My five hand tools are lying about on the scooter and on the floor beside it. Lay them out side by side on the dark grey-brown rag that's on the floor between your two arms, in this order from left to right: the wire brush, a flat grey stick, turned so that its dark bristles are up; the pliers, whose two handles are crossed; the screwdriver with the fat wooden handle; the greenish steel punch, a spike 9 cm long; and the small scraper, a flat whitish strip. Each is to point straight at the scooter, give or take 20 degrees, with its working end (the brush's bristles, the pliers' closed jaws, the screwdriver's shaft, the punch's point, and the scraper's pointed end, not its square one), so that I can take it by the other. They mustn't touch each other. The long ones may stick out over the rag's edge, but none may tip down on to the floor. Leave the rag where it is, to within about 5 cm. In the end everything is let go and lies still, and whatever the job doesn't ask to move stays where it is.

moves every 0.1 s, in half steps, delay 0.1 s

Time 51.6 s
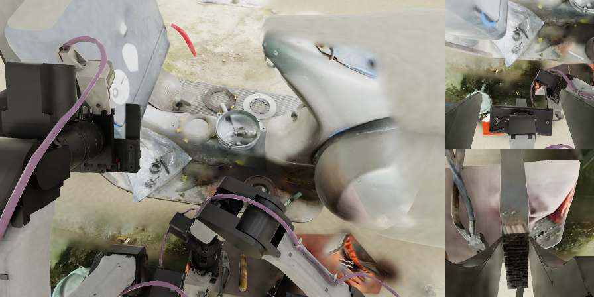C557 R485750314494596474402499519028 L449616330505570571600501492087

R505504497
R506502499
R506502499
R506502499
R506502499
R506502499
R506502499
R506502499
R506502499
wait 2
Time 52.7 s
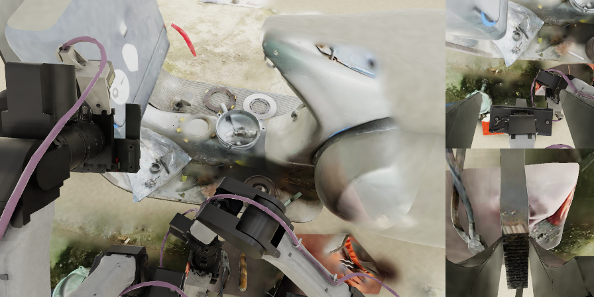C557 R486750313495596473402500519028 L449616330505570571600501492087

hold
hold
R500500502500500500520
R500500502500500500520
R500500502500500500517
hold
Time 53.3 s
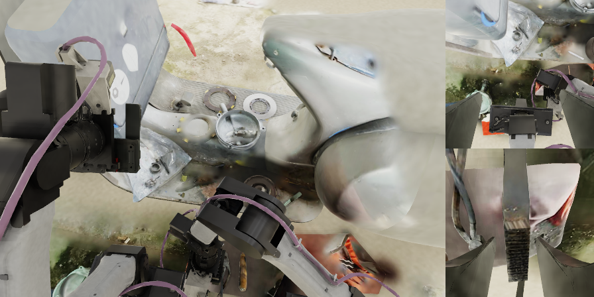C557 R486750313495596473402500519047 L449616330505570571600501492087

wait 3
R501486504
R501470506
R499454511
R493438514
R491428521506502507500
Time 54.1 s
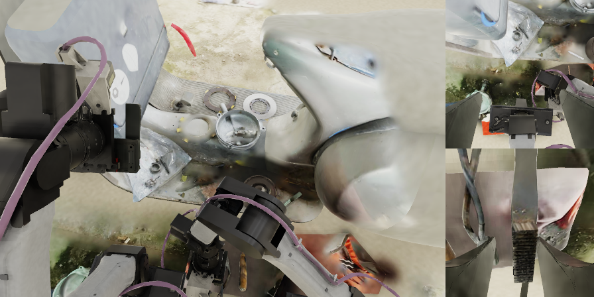C557 R488748312498596471402504518047 L449616330505570571600501492087

R496428524508504508500
R526438512512508507500
R552446503514512505500
R541460506513512503500
R540456511516516504495
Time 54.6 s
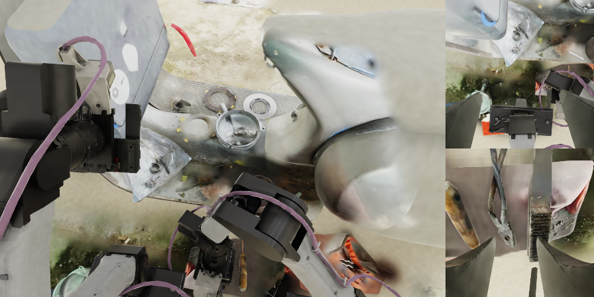C557 R496740311497596474402502520047 L449616330505570571600501492087

R546450509518522506500
R553444505517522504500
R554422511519530501495
R559402514518536499500
R564382523518542499493
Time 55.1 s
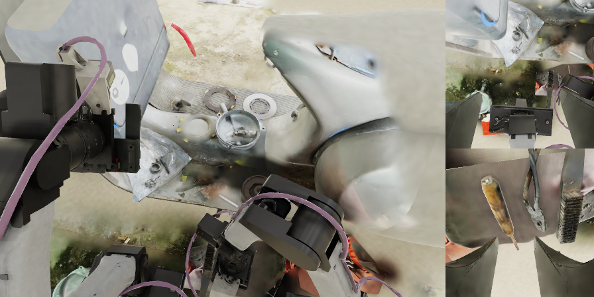C557 R509728309494598483406500534037 L449616330505570571600501492087

R565376527518544499500
R565378535518544499493
R567380539518542498495
R570386550518540498493
R567388563520540497495
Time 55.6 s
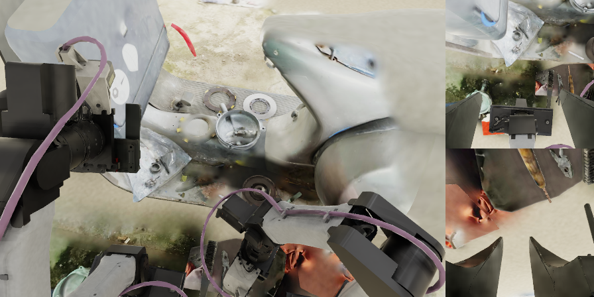C557 R524707311496599488417503555028 L449616330505570571600501492087

R559390588522538499500
R558394599522536499500
R552416600522530499500
R544432594520522497500
R537444583516516496500
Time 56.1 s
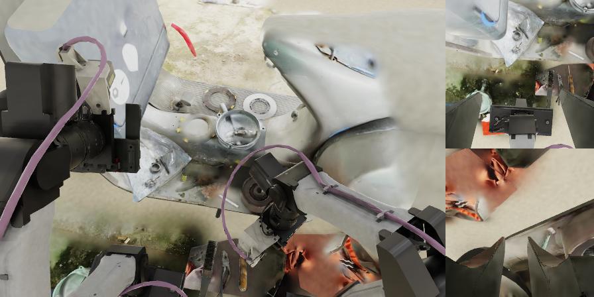C557 R537690329497600498434500575025 L449616330505570571600501492087

R528460561511510495500
R524472554509508496500
R522478548507508496500
R521480550507508496500
R518480545507506496500
